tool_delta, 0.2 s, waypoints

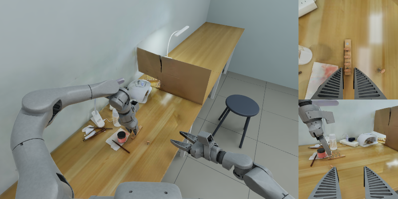R 164 762 593, -65 34 68, 72 0 69, 69. L -80 825 678, 12 97 23, 89 0 -46, 27. Camera 878, 1 64 76, 100 -2 0

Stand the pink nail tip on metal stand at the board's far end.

R500500500500500500502 L505517485495499519492
